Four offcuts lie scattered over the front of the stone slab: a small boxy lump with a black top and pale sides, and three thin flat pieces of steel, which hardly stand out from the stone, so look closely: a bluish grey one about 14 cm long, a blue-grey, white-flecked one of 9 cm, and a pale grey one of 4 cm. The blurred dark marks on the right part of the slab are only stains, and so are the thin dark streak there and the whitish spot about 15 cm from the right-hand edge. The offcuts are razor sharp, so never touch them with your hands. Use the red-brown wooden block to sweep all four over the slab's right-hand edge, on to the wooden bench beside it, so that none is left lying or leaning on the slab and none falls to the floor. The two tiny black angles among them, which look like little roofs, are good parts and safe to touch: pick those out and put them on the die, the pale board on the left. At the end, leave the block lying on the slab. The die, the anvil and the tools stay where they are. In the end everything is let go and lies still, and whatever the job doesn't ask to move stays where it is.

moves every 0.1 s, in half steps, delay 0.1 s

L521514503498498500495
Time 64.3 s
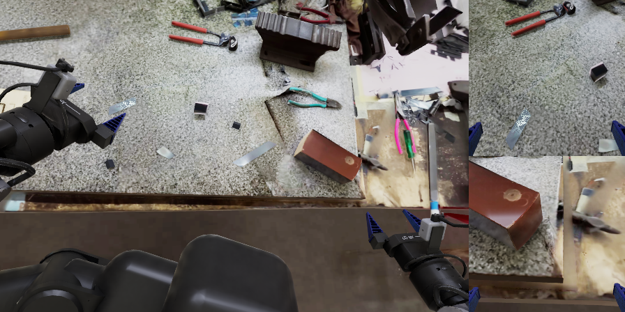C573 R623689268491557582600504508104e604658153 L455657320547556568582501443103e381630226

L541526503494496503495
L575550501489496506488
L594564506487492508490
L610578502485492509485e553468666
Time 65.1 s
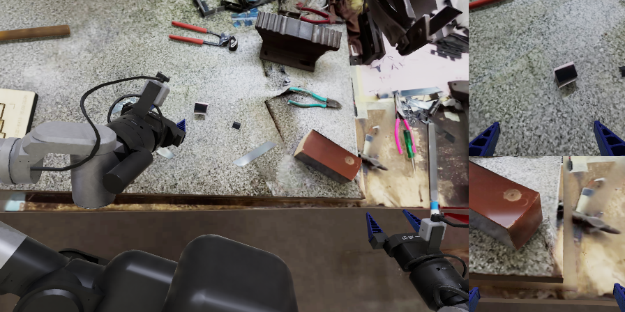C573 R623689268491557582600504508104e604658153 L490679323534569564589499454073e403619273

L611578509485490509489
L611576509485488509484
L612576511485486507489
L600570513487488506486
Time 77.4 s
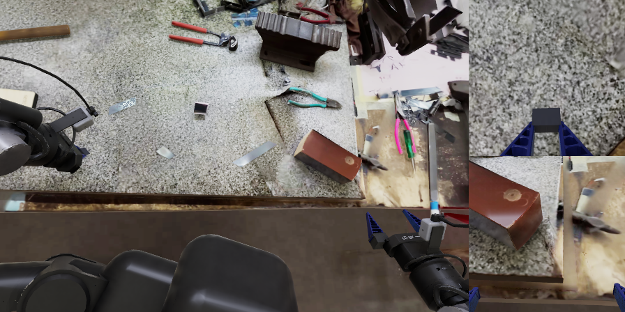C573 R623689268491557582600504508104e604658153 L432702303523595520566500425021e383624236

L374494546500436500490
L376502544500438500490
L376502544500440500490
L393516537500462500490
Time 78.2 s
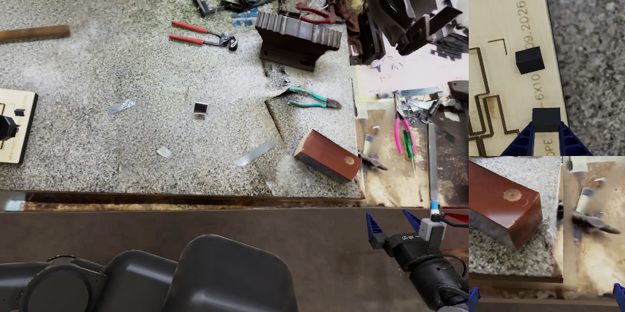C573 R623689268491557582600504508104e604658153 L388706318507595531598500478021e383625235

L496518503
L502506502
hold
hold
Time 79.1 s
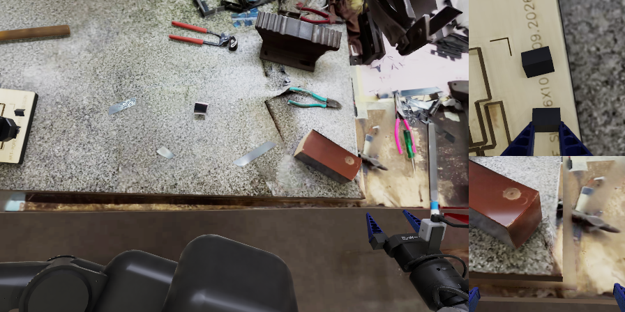C573 R623689267491557582600504508104e604664155 L386710319507595531598500478021e383625237

Re497574541
Re497578551
Re494580560
Re493578566
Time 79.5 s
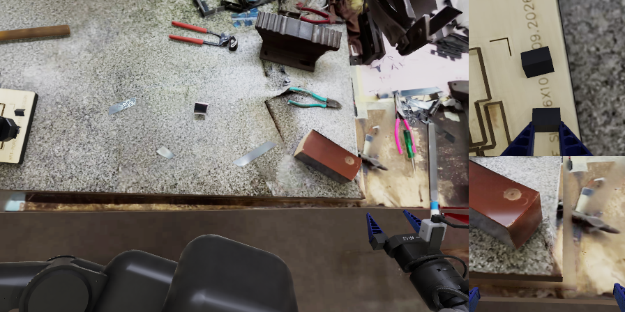C573 R623689267491557582600504509104e604675160 L386710319507595531598500478021e383625237

Re493570566
hold
hold
R500504500
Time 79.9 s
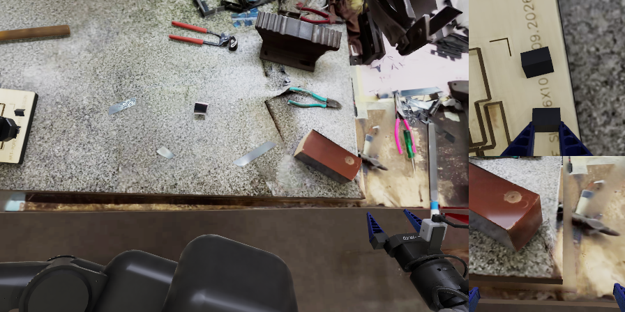C573 R623688268491556582600504509104e603683167 L386710319507595531598500478021e383625237

hold
hold
hold
hold
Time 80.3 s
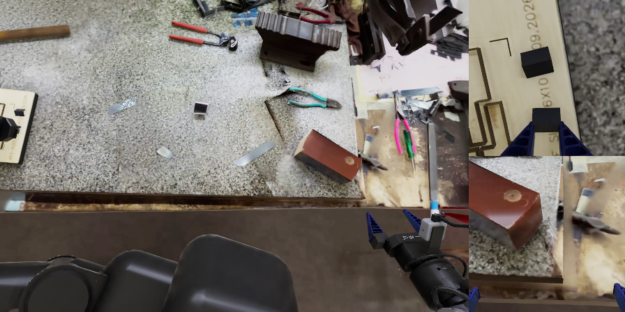C573 R623688268491557582600504508104e603685169 L386710319507595531598500478021e383625237

hold
hold
hold
hold
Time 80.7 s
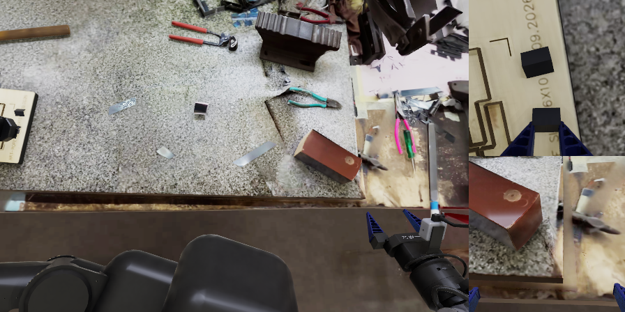C573 R623688268491557582600504508104e604685170 L386710319507595531598500478021e383625237

R487502518491486493500 L500500500500500500514
R474502535484472489500 L500500500500500500511
R458502554477458484500 L500482500500500500507
R454504565472450480500 L500462500
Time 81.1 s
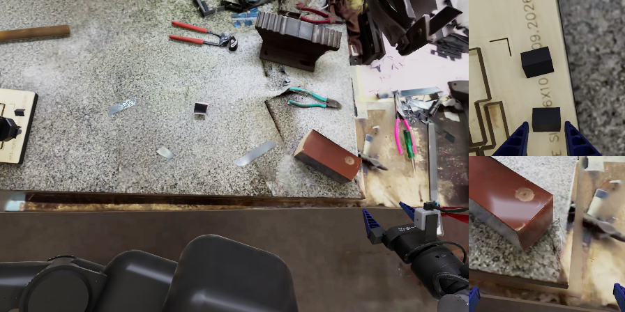C573 R620689273484564575598499522104e610678176 L386710319507595530598500478031e383625237

R453504567470448479500 L513436504498490500520
R454506565468450479500e549378599 L527422502498482500520
R454504565468450479500e530384617 L560424498498480502538
R458504566470450477500 L583436490496478503528
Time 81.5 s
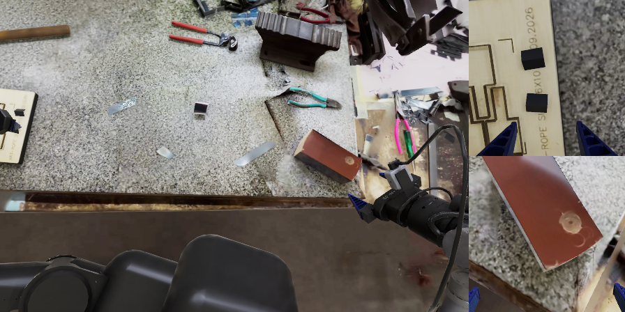C573 R610689286471581550582494557104e621658196 L390697318504596529599499489055e383624237

R457504566470450477500 L589452489496484501534
R451498571470448479500e452460672 L580464490498486500522
R463494555479462485500e454458622 L554476493498490502518
R480494536486478488500 L536484496498496502509
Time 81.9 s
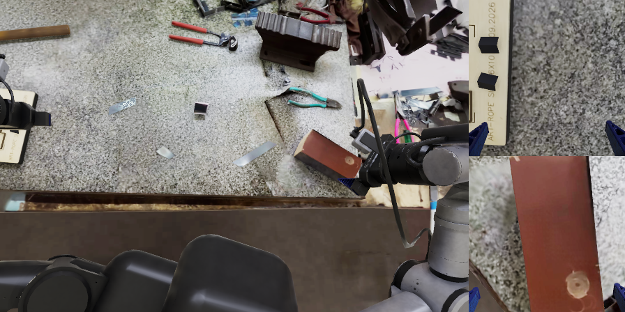C573 R601690299471593521555498583104e617648226 L406687315499596527600500503096e384622239

R492500515493490495500 L516494499
R497500505 L506498501
hold
hold
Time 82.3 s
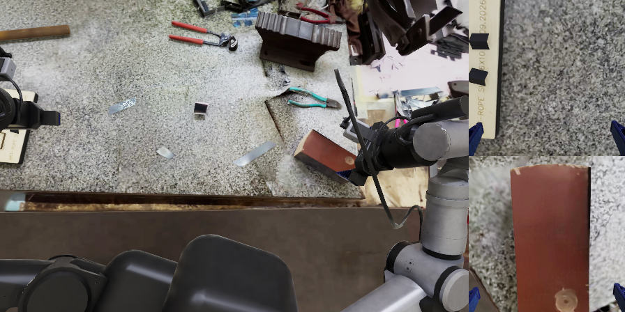C573 R599690303473595515549500587104e612645234 L409686315498597526600500505102e384622241

hold
R495522505
R488544514500502500500
R482560515498502498494
R482564513498502498494e500510498
